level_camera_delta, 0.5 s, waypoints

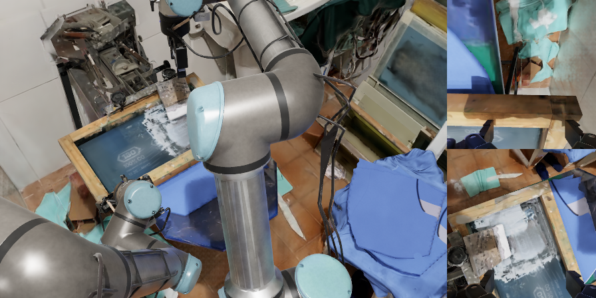R -124 840 891, -1 99 -15, 27 -14 -95, 88. L -279 1027 608, -38 77 52, -81 0 -59, 88. Camera 1081, 0 81 59, 100 0 0

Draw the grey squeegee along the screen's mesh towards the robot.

R434610560489468489500 L500500500
